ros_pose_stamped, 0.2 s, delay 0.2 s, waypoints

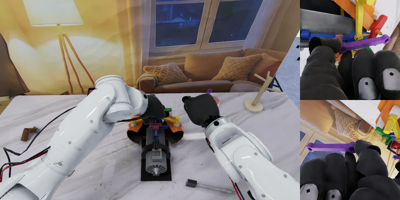R 510 -158 250, 60 6 -80, -80 0 -60, 12, tips -50 -118 188, -39 -137 194, -50 -116 104, -25 -109 113, -14 -106 108. L 497 -14 196, 0 -1 -100, 79 -61 0, 12, tips -14 125 205, -5 134 201, -23 116 122, -2 109 119, 11 106 111. Camera 88 -19 703, 71 2 -70, 1 -100 -2
right_pose: {position: {x: 0.5097, y: -0.1576, z: 0.2500}, orientation: {x: -0.678, y: 0.663, z: -0.203, w: 0.242}}
right_gripper: {position: 0.0116}
right_thumb: {thumb_x: -0.0497, thumb_y: -0.1180, thumb_z: 0.1883}
right_index: {index_x: -0.0392, index_y: -0.1370, index_z: 0.1941}
right_middle: {middle_x: -0.0498, middle_y: -0.1158, middle_z: 0.1037}
right_ring: {ring_x: -0.0254, ring_y: -0.1086, ring_z: 0.1129}
right_little: {little_x: -0.0140, little_y: -0.1064, little_z: 0.1075}
left_pose: {position: {x: 0.4969, y: -0.0139, z: 0.1956}, orientation: {x: 0.898, y: 0.441, z: -0.001, w: 0.003}}
left_gripper: {position: 0.0124}
left_thumb: {thumb_x: -0.0144, thumb_y: 0.1252, thumb_z: 0.2048}
left_index: {index_x: -0.0051, index_y: 0.1341, index_z: 0.2006}
left_middle: {middle_x: -0.0233, middle_y: 0.1162, middle_z: 0.1216}
left_ring: {ring_x: -0.0024, ring_y: 0.1093, ring_z: 0.1191}
left_little: {little_x: 0.0112, little_y: 0.1059, little_z: 0.1112}

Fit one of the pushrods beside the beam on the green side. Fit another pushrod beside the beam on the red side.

right_pose: {position: {x: 0.5094, y: -0.1572, z: 0.2495}, orientation: {x: -0.682, y: 0.662, z: -0.199, w: 0.238}}
right_gripper: {position: 0.0000}
right_thumb: {thumb_x: -0.0498, thumb_y: -0.1180, thumb_z: 0.1883}
right_index: {index_x: -0.0393, index_y: -0.1372, index_z: 0.1942}
right_ring: {ring_x: -0.0254, ring_y: -0.1087, ring_z: 0.1128}
left_pose: {position: {x: 0.5001, y: -0.0145, z: 0.1897}, orientation: {x: 0.894, y: 0.449, z: -0.007, w: 0.005}}
left_gripper: {position: 0.0000}
left_thumb: {thumb_x: -0.0147, thumb_y: 0.1251, thumb_z: 0.2049}
left_index: {index_x: -0.0052, index_y: 0.1342, index_z: 0.2007}
